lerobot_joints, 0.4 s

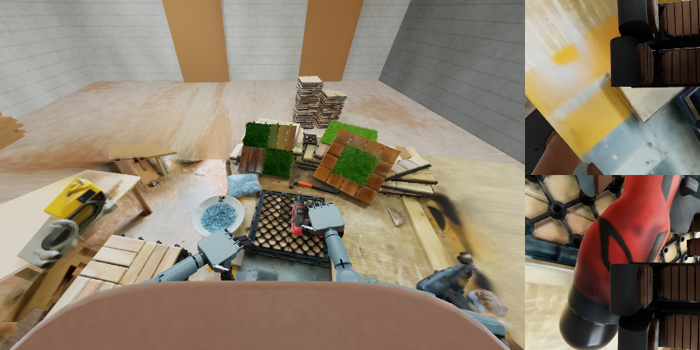R joints 117 -80 9 68 -64 -64 -80, 459 -213 49, -1 -11 -99, -93 37 -3, 91, tips -74 -60 117, -100 -162 117, -77 -177 113, -14 -81 60, 5 -92 52. L joints -62 -109 -97 103 -70 -56 -82, 297 92 44, -26 2 -97, 88 -41 -24, 116, tips -79 56 118, -105 187 105, -79 196 103, -12 82 61, 8 92 53. Torso joints 184. Base. Camera 56 0 711, 73 0 -68, 0 -100 1
{"right_j1.pos": 116.7, "right_j2.pos": -79.7, "right_j3.pos": 9.1, "right_j4.pos": 67.5, "right_j5.pos": -64.4, "right_j6.pos": -64.4, "right_j7.pos": -80.2, "right_grip.pos": 63, "right_thumb_x.pos": -74.2, "right_thumb_y.pos": -59.5, "right_thumb_z.pos": 117.2, "right_index_x.pos": -99.8, "right_index_y.pos": -162.5, "right_index_z.pos": 117.0, "right_middle_x.pos": -77.3, "right_middle_y.pos": -177.4, "right_middle_z.pos": 112.7, "right_ring_x.pos": -14.1, "right_ring_y.pos": -80.9, "right_ring_z.pos": 60.3, "right_little_x.pos": 5.4, "right_little_y.pos": -91.7, "right_little_z.pos": 52.1, "left_j1.pos": -61.6, "left_j2.pos": -109.0, "left_j3.pos": -97.3, "left_j4.pos": 103.0, "left_j5.pos": -69.7, "left_j6.pos": -55.7, "left_j7.pos": -81.8, "left_grip.pos": 79, "left_thumb_x.pos": -78.5, "left_thumb_y.pos": 56.0, "left_thumb_z.pos": 118.0, "left_index_x.pos": -104.9, "left_index_y.pos": 186.6, "left_index_z.pos": 105.5, "left_middle_x.pos": -79.1, "left_middle_y.pos": 196.5, "left_middle_z.pos": 103.2, "left_ring_x.pos": -12.0, "left_ring_y.pos": 82.1, "left_ring_z.pos": 60.8, "left_little_x.pos": 8.3, "left_little_y.pos": 91.6, "left_little_z.pos": 52.8, "t1.pos": 184.3, "forward.pos": 0.0, "left.pos": 0.0, "turn_left.pos": 0.0}

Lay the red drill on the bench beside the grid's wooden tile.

{"right_j1.pos": 116.4, "right_j2.pos": -80.2, "right_j3.pos": 9.0, "right_j4.pos": 67.2, "right_j5.pos": -64.5, "right_j6.pos": -65.0, "right_j7.pos": -80.3, "right_grip.pos": 17, "right_thumb_x.pos": -71.7, "right_thumb_y.pos": -70.4, "right_thumb_z.pos": 109.9, "right_index_x.pos": -82.3, "right_index_y.pos": -129.0, "right_index_z.pos": 117.3, "right_middle_x.pos": -58.8, "right_middle_y.pos": -139.4, "right_middle_z.pos": 114.7, "right_ring_x.pos": -14.1, "right_ring_y.pos": -80.8, "right_ring_z.pos": 60.0, "right_little_x.pos": 5.4, "right_little_y.pos": -92.0, "right_little_z.pos": 52.8, "left_j1.pos": -61.5, "left_j2.pos": -108.8, "left_j3.pos": -97.3, "left_j4.pos": 102.9, "left_j5.pos": -69.9, "left_j6.pos": -55.8, "left_j7.pos": -81.5, "left_grip.pos": 82, "left_thumb_x.pos": -78.3, "left_thumb_y.pos": 56.6, "left_thumb_z.pos": 117.8, "left_index_x.pos": -104.7, "left_index_y.pos": 186.2, "left_index_z.pos": 105.7, "left_middle_x.pos": -79.3, "left_middle_y.pos": 197.0, "left_middle_z.pos": 102.9, "left_ring_x.pos": -12.0, "left_ring_y.pos": 82.2, "left_ring_z.pos": 61.0, "left_little_x.pos": 8.3, "left_little_y.pos": 91.6, "left_little_z.pos": 52.9, "t1.pos": 184.3, "forward.pos": 0.0, "left.pos": 0.0, "turn_left.pos": 0.0}
